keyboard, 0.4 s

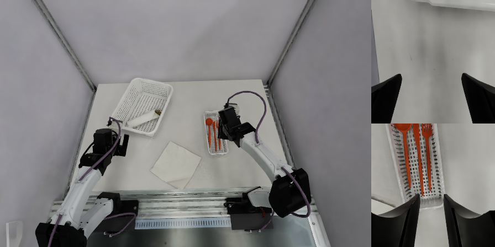R 179 840 435, 4 80 60, 100 1 -7, 33. L -359 841 378, -17 68 72, 95 29 -5, 85. Camera 983, -1 86 51, 100 2 0

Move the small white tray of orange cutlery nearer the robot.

R> a48 f34 w36 k14 q4 l5 x1
